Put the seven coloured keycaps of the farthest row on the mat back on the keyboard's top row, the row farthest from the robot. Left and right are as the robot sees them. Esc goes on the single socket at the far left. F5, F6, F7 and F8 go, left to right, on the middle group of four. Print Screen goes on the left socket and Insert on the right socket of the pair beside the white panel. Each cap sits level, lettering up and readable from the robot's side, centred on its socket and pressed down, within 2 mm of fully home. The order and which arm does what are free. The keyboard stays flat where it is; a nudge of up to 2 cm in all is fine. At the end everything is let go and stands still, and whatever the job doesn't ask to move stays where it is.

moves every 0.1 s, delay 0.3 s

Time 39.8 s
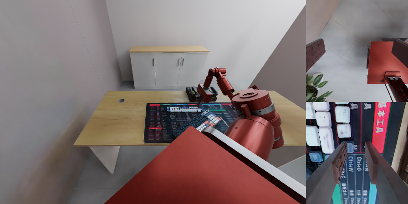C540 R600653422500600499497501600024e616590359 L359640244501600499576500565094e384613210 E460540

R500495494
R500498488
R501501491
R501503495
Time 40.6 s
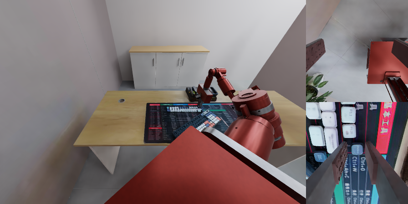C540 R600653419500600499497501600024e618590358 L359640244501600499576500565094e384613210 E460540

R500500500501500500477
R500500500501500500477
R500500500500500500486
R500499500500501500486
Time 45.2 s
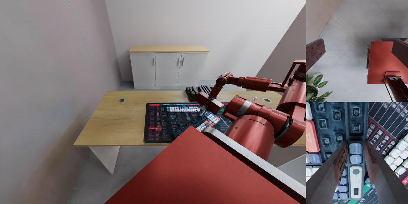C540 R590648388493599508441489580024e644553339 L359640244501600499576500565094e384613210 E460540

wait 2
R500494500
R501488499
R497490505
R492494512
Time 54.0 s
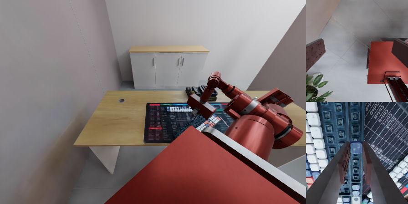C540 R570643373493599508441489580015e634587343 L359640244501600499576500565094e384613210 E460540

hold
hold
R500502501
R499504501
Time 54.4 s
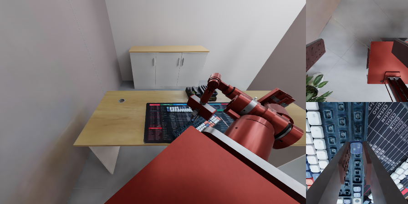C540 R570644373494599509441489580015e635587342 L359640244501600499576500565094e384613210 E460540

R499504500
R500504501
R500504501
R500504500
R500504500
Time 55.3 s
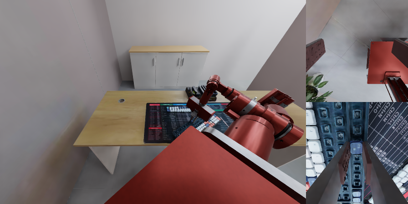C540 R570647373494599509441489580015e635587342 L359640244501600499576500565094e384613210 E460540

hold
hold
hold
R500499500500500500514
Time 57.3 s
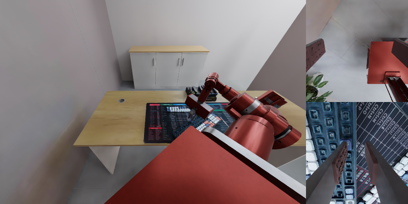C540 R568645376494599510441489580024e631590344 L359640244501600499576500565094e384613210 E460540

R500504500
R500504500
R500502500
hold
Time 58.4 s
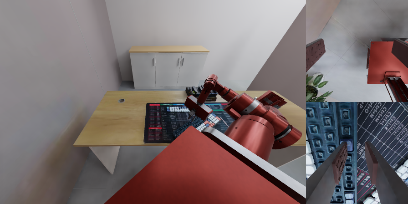C540 R568647376494599509441489580024e630591344 L359640244501600499576500565094e384613210 E460540

R500490544497519499500
R499493554497522499500
R500498558496523499500
R499504553497522499500
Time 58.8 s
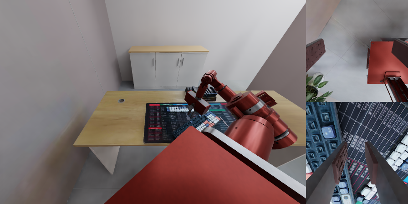C540 R569644387496600507454492588024e623594350 L359640244501600499576500565094e384613210 E460540

R499509548497520499500
R499513534497514500500
R499516521498509501500
R499514510500504500500
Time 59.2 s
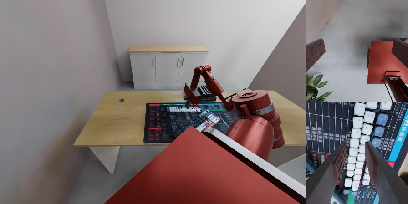C540 R569645410500600502486498599024e608596361 L359640244501600499576500565094e384613210 E460540

R499509503
R500504501
hold
hold
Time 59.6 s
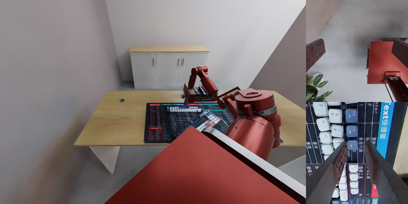C540 R569650418500600500498500600024e601596364 L359640244501600499576500565094e384613210 E460540

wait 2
R500500502
R499501505
R500503504
R500504503
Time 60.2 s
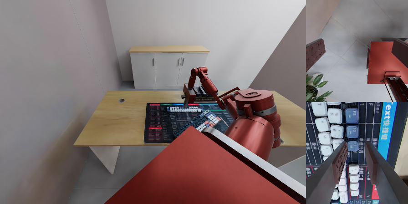C540 R569651418500600500498500600024e601596364 L359640244501600499576500565094e384613210 E460540

R500504501
R500503500
hold
hold
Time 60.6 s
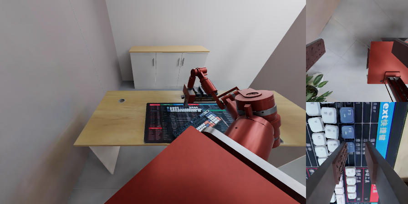C540 R569653419500600500498500600024e600596364 L359640244501600499576500565094e384613210 E460540

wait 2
R500501503
R501501507
R501500509
R501500510
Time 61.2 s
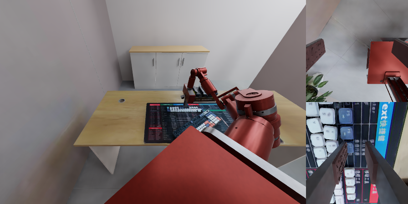C540 R569653420499600500498500600024e600596364 L359640244501600499576500565094e384613210 E460540

R501497506
R500493501
R500495494
R501498488
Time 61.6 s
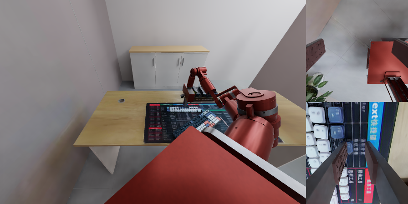C540 R569653423499600500498500600024e598595366 L359640244501600499576500565094e384613210 E460540

R500502490
R501504495
R500505498
R500506500e496505498
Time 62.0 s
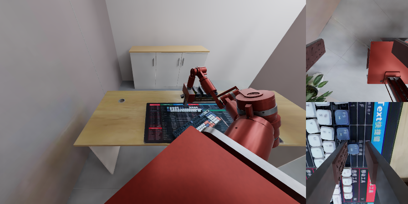C540 R568652421500600500497500600024e599596365 L359640244501600499576500565094e384613210 E460540

R500504500e496505498
R500503500
R500501500500500500477
R500500500500500500477
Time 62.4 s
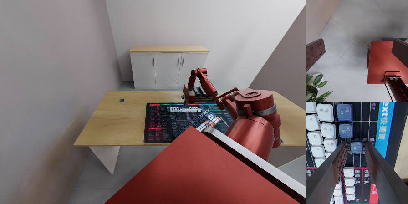C540 R569654420500600500498500600024e600597364 L359640244501600499576500565094e384613210 E460540

R500500500500500500486
R500499500500500500486
R500499500500500500486
hold
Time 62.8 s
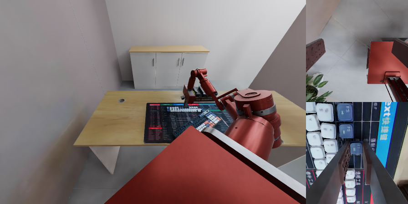C540 R569655420500600500498500600015e600598364 L359640244501600499576500565094e384613210 E460540

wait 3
R501495500
R502489500
R500480494500498500490
R499473487501495500490
R499475474502491500490
R498478462502487500490
R498488452503483500490
R497498445503481501490
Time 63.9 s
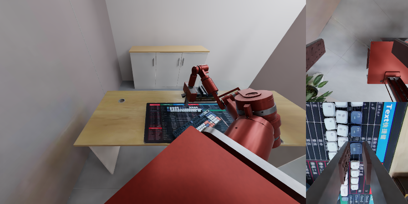C540 R568646415499600501491499600015e602596363 L359640244501600499576500565094e384613210 E460540

R498501442502481501490
R498501443503481501490
R498501450503482501490
R499501456502485501490
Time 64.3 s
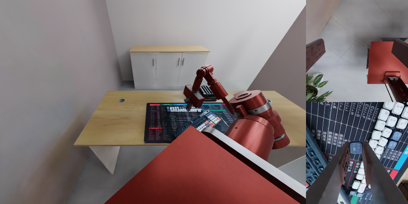C540 R567641394497600505466494594015e614598355 L359640244501600499576500565094e384613210 E460540

R499503470501490501490
R499505482501494500490
R500506491
R500507498
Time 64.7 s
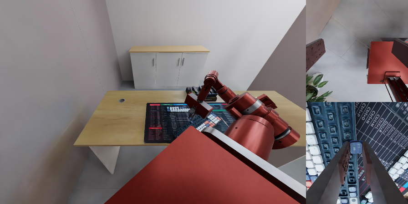C540 R567642373494599508444490582015e625596346 L359640244501600499576500565094e384613210 E460540

R500504500
hold
hold
hold
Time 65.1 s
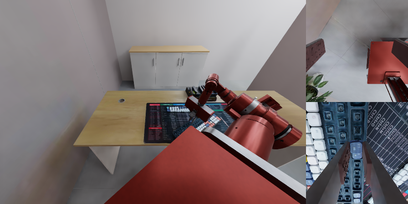C540 R566644370494599509441489580015e628596343 L359640244501600499576500565094e384613210 E460540

R500501501
R500503501
R500504501
R501504501
R501504501
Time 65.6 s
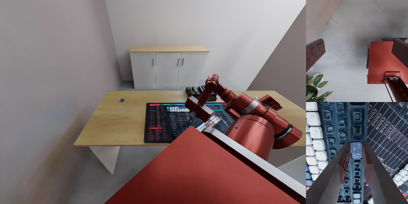C540 R567644370494599509441489580015e628596343 L359640244501600499576500565094e384613210 E460540

R500504500
R499503500
R500503500
R500502500
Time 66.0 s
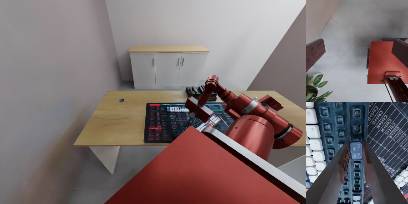C540 R567646371494599509441489580015e629596342 L359640244501600499576500565094e384613210 E460540

R500502500
hold
hold
hold
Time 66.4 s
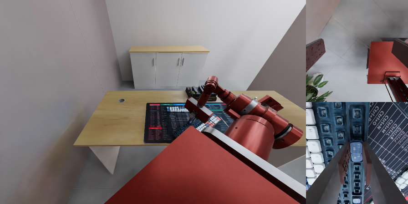C540 R566647371494599509441489580015e629596342 L359640244501600499576500565094e384613210 E460540

hold
R500500500500500500514
R500500500500500500508
hold
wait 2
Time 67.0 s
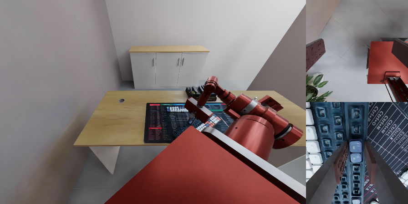C540 R566648371494599509441489580024e629596342 L359640244501600499576500565094e384613210 E460540

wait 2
R500494500
R500489499
R496491506
R492494512
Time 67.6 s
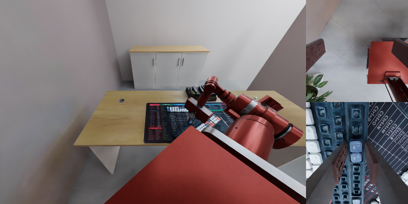C540 R566648371494599509441489580024e629596342 L359640244501600499576500565094e384613210 E460540

R494498508
R498501502
R500504500
R500505501
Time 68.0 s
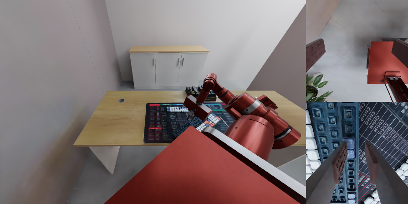C540 R565644373494599509441489580024e626597345 L359640244501600499576500565094e384613210 E460540

R500505501
R499505500
R500504500
R500504500
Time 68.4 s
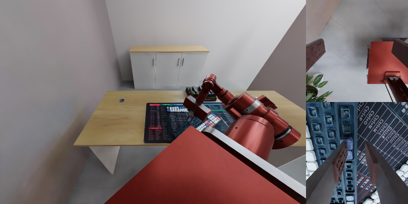C540 R565646374494599509441489580024e625598345 L359640244501600499576500565094e384613210 E460540

hold
hold
hold
hold
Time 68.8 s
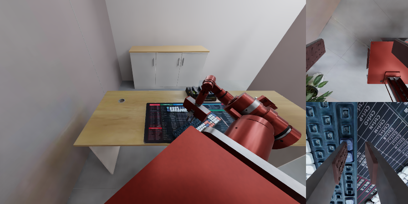C540 R565648374494599509441489580024e626598344 L359640244501600499576500565094e384613210 E460540

hold
R500497500
R500495500
R500492509499503500500
R500489517499506500500
R499489533498513499500
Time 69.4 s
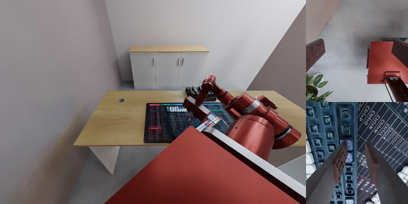C540 R564647374494599509441489580024e625598345 L359640244501600499576500565094e384613210 E460540

R499490547497519498500
R498494556497522499500
R497497561497524499500
R498503557496522499500
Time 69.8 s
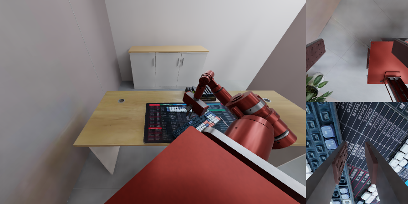C540 R565644384497600507454492588024e618599351 L359640244501600499576500565094e384613210 E460540

R497508551497519500500
R498513536498514500500
R498516523498509500500
R499513511499504500500
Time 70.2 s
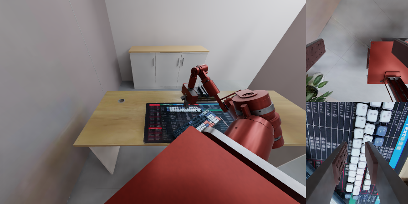C540 R564645409500600501486499599024e603598362 L359640244501600499576500565094e384613210 E460540

R499509502
R500505500
hold
hold
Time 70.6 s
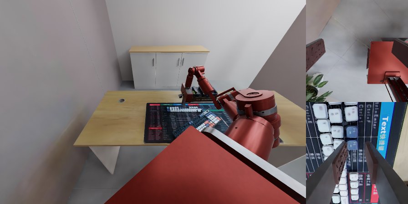C540 R564650418500600500498500600024e596597365 L359640244501600499576500565094e384613210 E460540

hold
R500501503
R500502506
R500503505
R500504503
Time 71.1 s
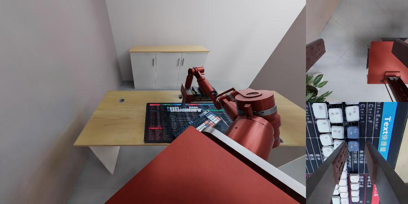C540 R564651418500600499498501600024e596598365 L359640244501600499576500565094e384613210 E460540

R500504501
R500503500
hold
hold
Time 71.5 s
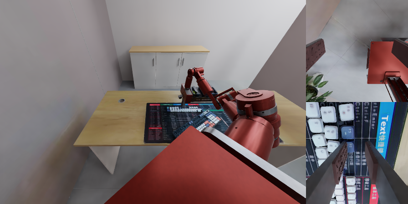C540 R564653419500600499498501600024e595597365 L359640244501600499576500565094e384613210 E460540

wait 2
R501500503
R501500507
R501500510
R501500510
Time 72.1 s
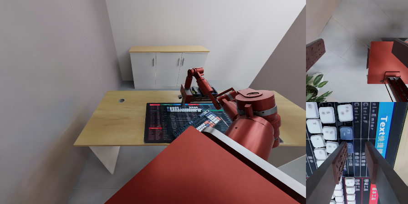C540 R563653420500600499498501600024e595597365 L359640244501600499576500565094e384613210 E460540

R500497506
R500494501
R500495494
R500497488
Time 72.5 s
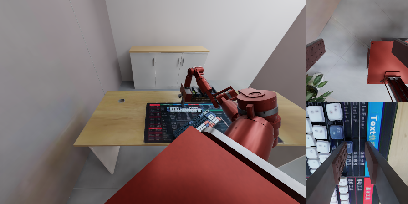C540 R564653423499600499498501600024e594596367 L359640244501600499576500565094e384613210 E460540

R501501490
R501504495
R500505498e498506496
R500506500e497506497
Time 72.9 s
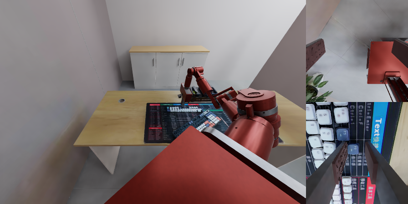C540 R563652421500600500497500600024e594597366 L359640244501600499576500565094e384613210 E460540

R500505500
R500503500
R500501500500500500477
R500500500500500500477
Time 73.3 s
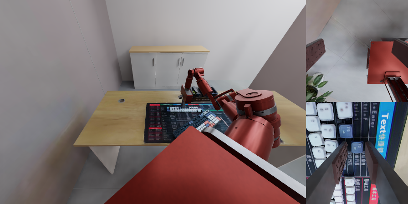C540 R564654420500600500498500600024e595599365 L359640244501600499576500565094e384613210 E460540

R500500500500500500486
R500500500500500500486
R500500500500500500486
hold
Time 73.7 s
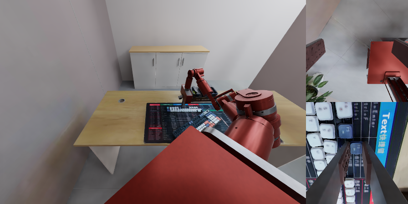C540 R564655420500600500498500600015e595599365 L359640244501600499576500565094e384613210 E460540

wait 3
R501494500
R501488500
R501480493501498500490
R500474486501495500490
R499475472502491500490
R499477460503487500490
R500489449503483500490
R499499442503481500490
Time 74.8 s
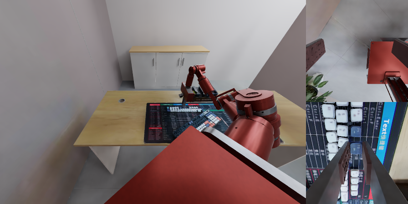C540 R563646415500600501491499600015e598598364 L359640244501600499576500565094e384613210 E460540

R499502439503481500490
R499501440503481501490
R500501446502483501490
R500500454502485501490
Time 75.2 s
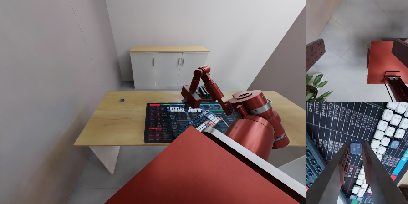C540 R562641392498600506466493594015e609601356 L359640244501600499576500565094e384613210 E460540

R500503468502489501490
R500506480501494501490
R500507491
R501507498
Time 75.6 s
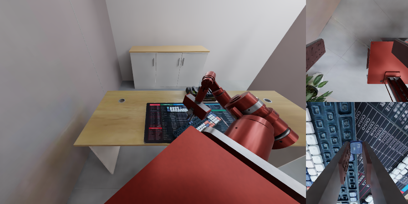C540 R563642370494599509444490582015e618603347 L359640244501600499576500565094e384613210 E460540

R501503500
hold
hold
hold
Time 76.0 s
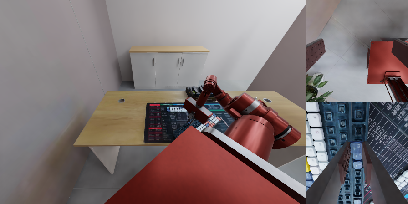C540 R563644367493599509441489580015e622603343 L359640244501600499576500565094e384613210 E460540

R500502501
R500504502
R500504502
R500503502
R500503501
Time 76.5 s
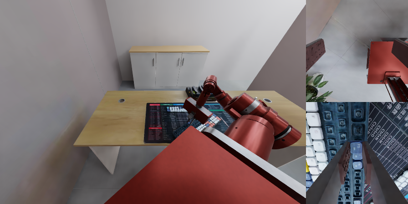C540 R563645367493599509441488580015e622603343 L359640244501600499576500565094e384613210 E460540

R500504500
R500503500
R500502500
R500502500
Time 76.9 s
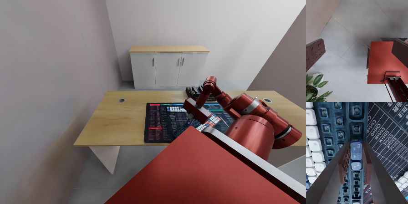C540 R563646368493599510441488580015e623603342 L359640244501600499576500565094e384613210 E460540

R500502500
hold
hold
hold
